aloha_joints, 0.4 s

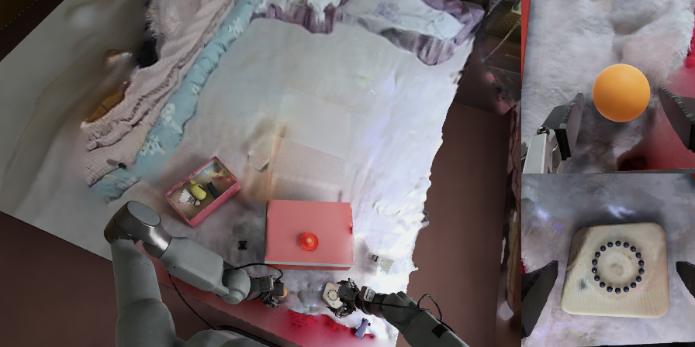R joints 5 29 -87 95 36 -6 -27, 336 -175 9, 4 50 -87, 100 -8 0, 95. L joints 0 -47 93 -114 -65 20 -23, 272 10 13, 21 -45 -87, -91 -42 0, 62. Camera 120 29 1289, 41 17 -90, 38 -93 0
[0.008, -0.814, 1.620, -1.985, -1.141, 0.351, -0.407, 0.62, 0.092, 0.499, -1.524, 1.663, 0.625, -0.100, -0.473, 0.94]

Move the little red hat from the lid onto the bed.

[-0.042, -0.758, 1.616, -2.069, -1.160, 0.393, -0.409, 0.68, 0.109, 0.480, -1.524, 1.684, 0.624, -0.110, -0.486, 1.00]
